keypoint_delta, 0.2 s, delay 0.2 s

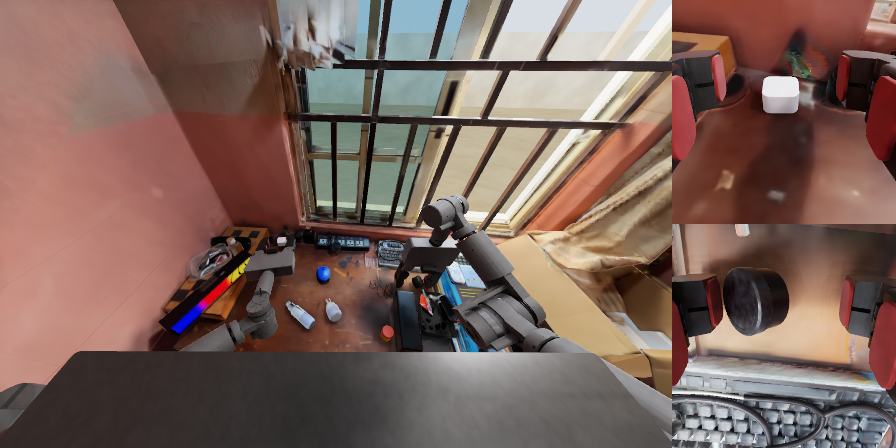R 345 772 442, 1 100 4, -100 1 4, 106. L -291 714 648, -14 37 92, 99 4 14, 106. Base. Head 0 43. Camera 795, 0 68 73, 100 0 0

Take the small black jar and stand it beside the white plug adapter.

R499501501463500503537499501 L500500500 B500500500 E500500
